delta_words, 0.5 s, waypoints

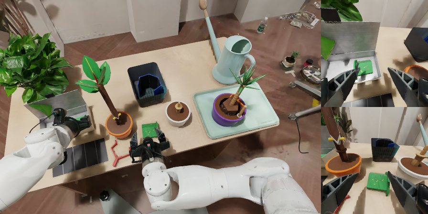R -56 737 294, -22 41 88, 97 -2 25, 73. L -325 712 343, -1 71 70, 98 -13 15, 68. Camera 817, 0 87 49, 100 0 0

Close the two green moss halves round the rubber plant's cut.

R right 17 down 24 near 6 tipaway 4 cw 6 tipleft 2 open 7 L left 20 down 20 away 9 tipnear 6 ccw 7 tipleft 3 open 11
